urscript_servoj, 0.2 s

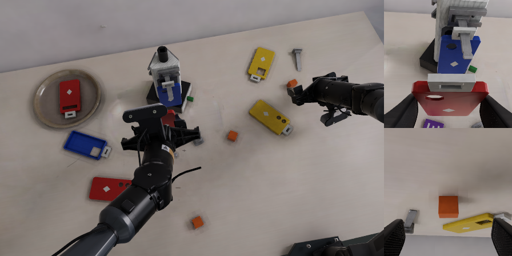R joints -28 116 -62 73 20 83, 458 -397 54, 63 12 -76, -19 98 0, 80. L joints -50 105 -65 68 30 -101, 383 23 174, 78 -14 -62, -10 -99 10, 59. Camera 116 11 764, 37 -8 -92, -21 -98 0
servoj([-0.4935, 2.0183, -1.0797, 1.2786, 0.3417, 1.4415]) # right
rq_move(50) # right
servoj([-0.8693, 1.8274, -1.1416, 1.1917, 0.5172, -1.7562]) # left
rq_move(103) # left

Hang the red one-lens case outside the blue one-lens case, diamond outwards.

servoj([-0.4988, 2.0224, -1.0834, 1.2758, 0.3536, 1.4463]) # right
rq_move(48) # right
servoj([-0.9357, 1.9500, -1.2115, 1.2372, 0.6340, -1.8455]) # left
rq_move(209) # left
